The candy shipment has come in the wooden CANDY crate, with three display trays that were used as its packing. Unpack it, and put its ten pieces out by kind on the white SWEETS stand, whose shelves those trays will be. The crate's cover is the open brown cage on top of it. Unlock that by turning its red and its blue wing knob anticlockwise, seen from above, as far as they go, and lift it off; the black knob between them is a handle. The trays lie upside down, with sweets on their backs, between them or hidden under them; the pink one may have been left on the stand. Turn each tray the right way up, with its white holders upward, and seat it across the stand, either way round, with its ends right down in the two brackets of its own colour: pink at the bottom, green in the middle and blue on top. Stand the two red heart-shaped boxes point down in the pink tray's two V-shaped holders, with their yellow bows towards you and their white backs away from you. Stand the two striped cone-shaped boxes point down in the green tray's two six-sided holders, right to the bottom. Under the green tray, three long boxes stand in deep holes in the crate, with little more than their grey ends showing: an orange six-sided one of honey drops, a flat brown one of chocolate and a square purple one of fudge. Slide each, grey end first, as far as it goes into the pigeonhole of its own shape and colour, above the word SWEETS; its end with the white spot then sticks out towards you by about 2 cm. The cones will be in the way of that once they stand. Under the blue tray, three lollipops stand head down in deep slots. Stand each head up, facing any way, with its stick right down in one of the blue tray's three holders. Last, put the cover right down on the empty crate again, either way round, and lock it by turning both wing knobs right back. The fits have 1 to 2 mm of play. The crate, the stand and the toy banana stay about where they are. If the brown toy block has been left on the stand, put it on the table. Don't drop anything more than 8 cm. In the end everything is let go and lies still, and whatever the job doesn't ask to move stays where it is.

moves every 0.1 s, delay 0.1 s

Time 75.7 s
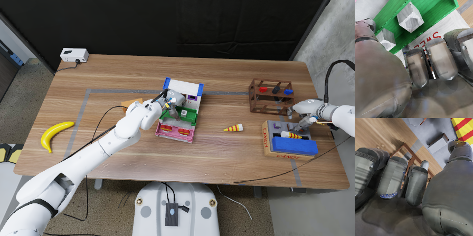C563 R626680336525596486493488401044e615619225 L501689353499600500523501597052e411633261

L502498501
L502498501
L502498501
L502498501
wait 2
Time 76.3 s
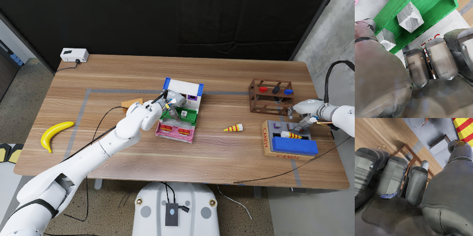C563 R626680336525596487493488401044e615619225 L502689353500600500524500597052e411633261

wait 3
R501506500 L501501499
R501513499499500500500 L501503497
R502519497 L501506497
R501520498 L501508497
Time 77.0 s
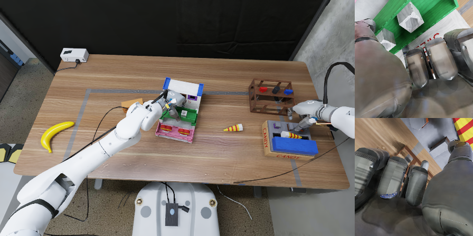C563 R626684336526596486493487401044e615620226 L502689353500600500523500597052e411633261

R501514499 L501508497
R500511499 L501508497
R500506500500500500495 L501507497
R499503500500500500495 L501507498
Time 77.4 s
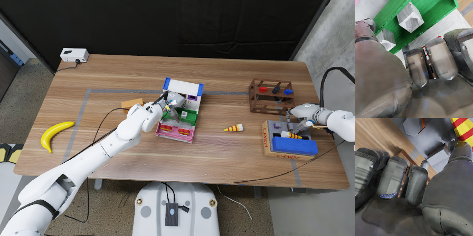C563 R627687336526596487493488401041e614621226 L502691353500600500523500597052e411634261

R499503499499500500477 L501506499
R499503498499500500479 L501507499
R499503499499500500490 L500505499
R500503499499500500490 L500503498
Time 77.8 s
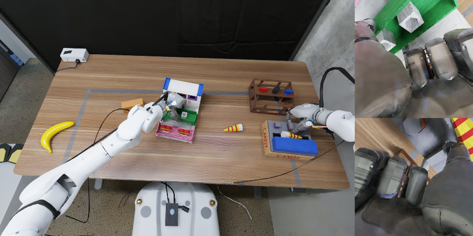C563 R627687336526596486493488401030e614621226 L502693354500600500523500597052e412634261

R500502499499500500490 L501502498
R500502499 L501502498
R500502499 L500502498
R500502499 L500502498
R500502499 L500502498
R500502499
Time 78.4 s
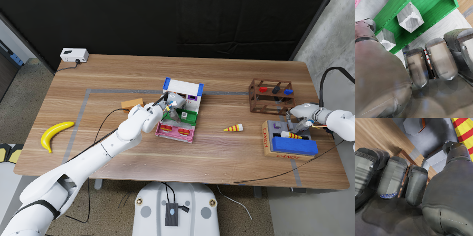C563 R627687336526596486493487401030e614621226 L502693353500600500523500597052e412634261

R500502499
R500502499
R500502499
R500502499
R500502499
R500502499
R500502499
R500502499
R500502499
R499491499 L500500500500500500521
R499480499 L500500500500500500521
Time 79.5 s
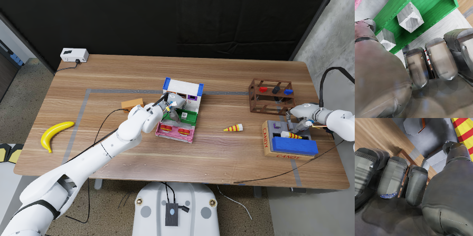C563 R627687336525596485493487401030e614620226 L502693353500600500523500597055e412634261

R500469499 L500500500500500500512
R501465500
R501463501
R501462501
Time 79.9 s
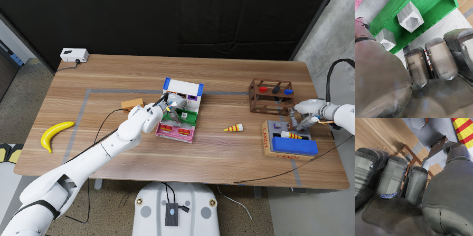C563 R626676336525596485493486401030e616618226 L502693353500600500524500597067e412634261

R490455502501498502490 L500490500
R479449503501496504490 L500480500
R465445505502494506490 L499461501503502500500
R457443506502493508490 L497448500506503500500
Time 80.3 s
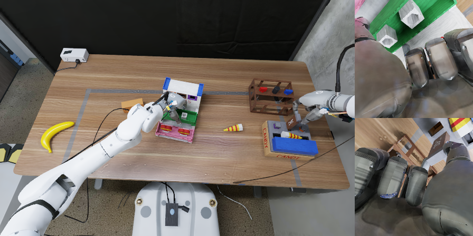C563 R618659335520597485498485401030e617614227 L502687352499600500525500597067e409633261

R445460504502491510490e503485507 L494438495511506502500
R438476503501490511490e502489505 L492434490514509504500
R435493497499489511490 L490436492518512505500
R433499496500489513490 L488440497521513506500
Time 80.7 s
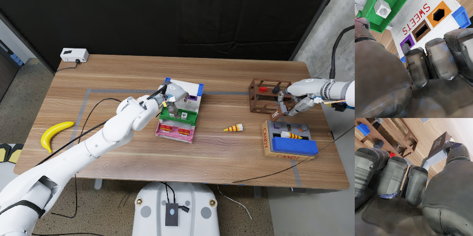C563 R593649336506599487514486402030e617612230 L501662348497598519537484591067e401627260

R431498494500488514490 L488458502522513507500
R431497492500488514490e496506506 L490472506522513507500
R432494491500488514490e496504507 L491481505520513506500
R435493488500488514490 L492483504520513506500
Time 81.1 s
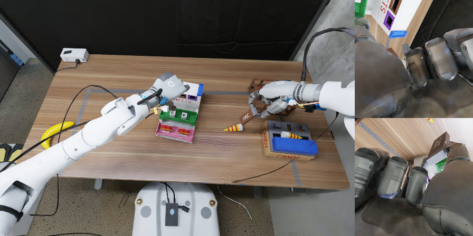C563 R566649333487598485532490406030e614617233 L499648349497587549556461573067e392620256

R433490486500488515490 L493484501521513507500
R432487485500487516490 L495485497520514507500
R434484483500487516490 L496487492520514507500
R435482481500487517490e486513513 L495487491520513506500
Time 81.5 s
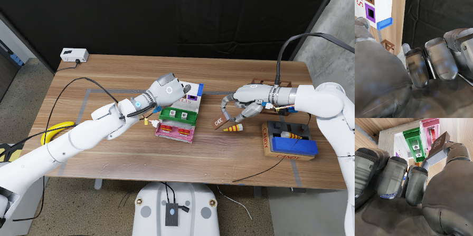C563 R539646327469593480549498413030e609624237 L498640349503568573572448545067e386615252

R436492478500486517490e482518511 L496490486519513506500
R439505475500485517490 L496491484520513507500
R450525478499488516490 L497492480520513507500
R462538482498491513490 L497493478520513506500
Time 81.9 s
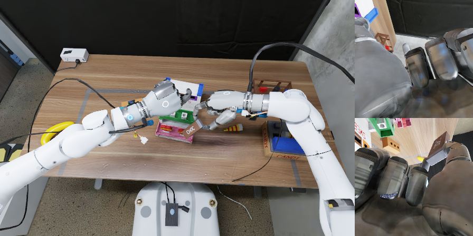C563 R515647318452584474564513425030e601632241 L498635342515544589583445513067e380611246

R478537488498494508490 L496495475519514506500
R487527493499497505490 L494498472519514506500
R495511500 L493500470520513506500
R499502501 L493504468519513507500
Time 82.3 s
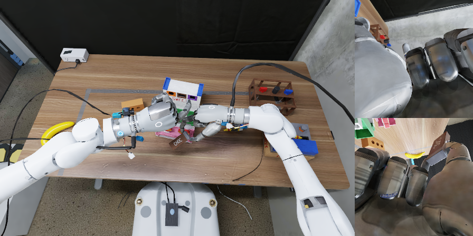C563 R508660314448580469568516428030e593638242 L497632331532517593586453479067e376608240

R501497502 L492508466519513507500
R501497502 L491509465519513506500e494497481
R501497502 L489515464518513506500
R501497502 L488519462518513507500
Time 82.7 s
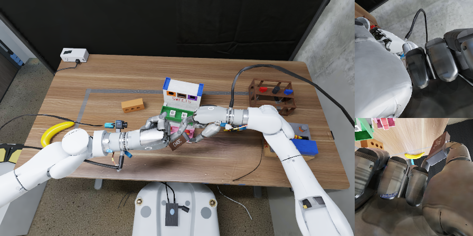C563 R508660314448579469568516428030e593638242 L494632317550492586581470450067e374605233

R501497502 L486524462518513507500
R501498501 L484524464519513506500
L482540471518513506492
L481552478518513506492
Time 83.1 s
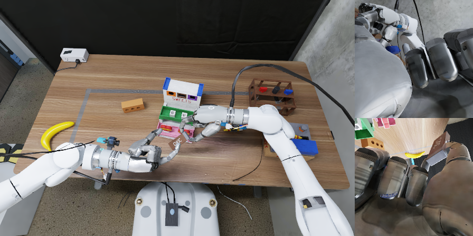C563 R508659315447579469567517428030e593638242 L488642301568473569570495429066e374608230

L484561491515510505492
L487563500513508503495e524549510
L496555508510507502493e529546517
L505547512508505501495
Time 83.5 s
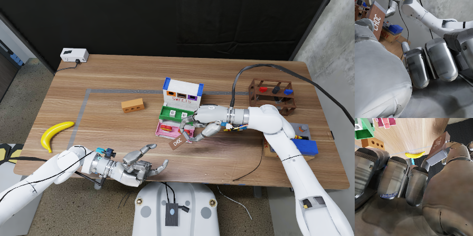C563 R508659315447579469567517428030e593638242 L481668298579467552559515421053e380621233

L515519517506503500500
L521499518503501499500
L515492511e504498515
L506497505e500495510
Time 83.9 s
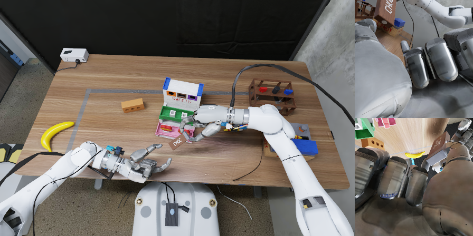C563 R508659315447579469567517428030e593638242 L487673302580464549557518420050e387629238

L499498504
L498496506
L499499502
L499499502
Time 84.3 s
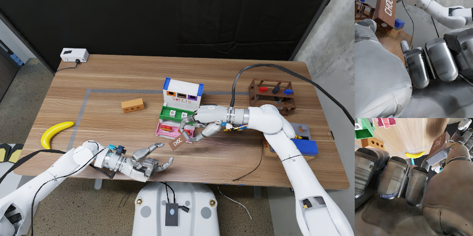C563 R508659315447579469567517428030e593638242 L487672303580464548557520420050e388629241

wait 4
L505500505501502499500
L511501510503503497500
L518497512503503497500
L521494511502502498500e511498522
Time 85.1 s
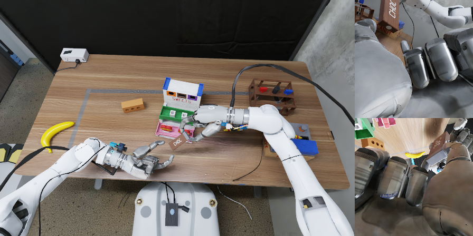C563 R508659315447579469567517428030e593638242 L490673306581461545555521419050e391630244

L516493508e504492518
L509492508
L504493507501500500491
L503499500500500500491
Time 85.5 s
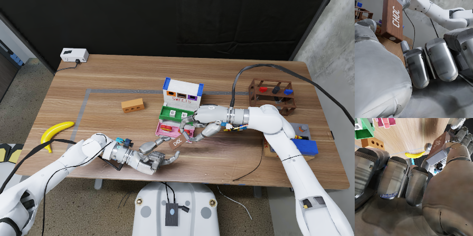C563 R508659315447579469567517428030e593638242 L494670309580460544555521419045e393629249

L503500498500501500473
L502500498500501500477e499493507
L501501499500500500489e499493507
L500499501501500500489
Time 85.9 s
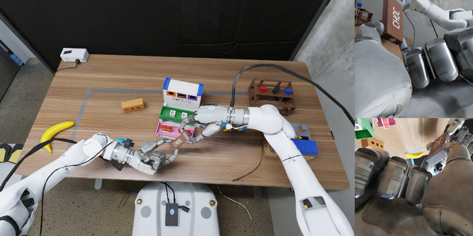C563 R508659315447579470567517428030e593638242 L494671309580460544555521419030e393628250

L501499500500500500489
L501501499
R499501500500499500522
R499500500500500500522
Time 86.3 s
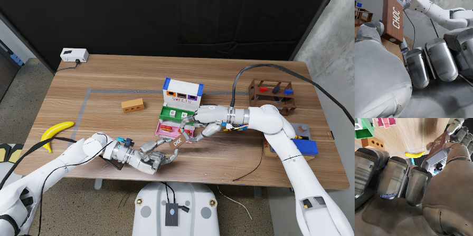C563 R508659315448579469567517428033e593638242 L494671309580460544555521419030e392627250

R499499501500500500512
hold
R507492504
R511484507
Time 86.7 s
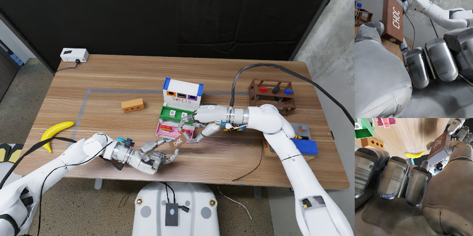C563 R509658315447579469568517428045e593638243 L495670309580460544555521419030e392627250

R514479510
R515478511
R507490523499507498505 Le499495505
R498501536498514497505 Le499495505
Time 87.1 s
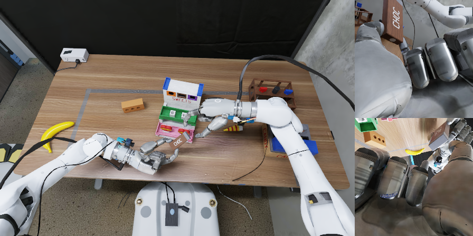C563 R513652321447580470565515425047e595635245 L495671308580460544555520419030e392627251

R494507544498519497508 L499498502
R495508550498521497507 L499498502
R501510551497523497509 L504500509495495501490
R504509550497523497507 L509499519491491502490
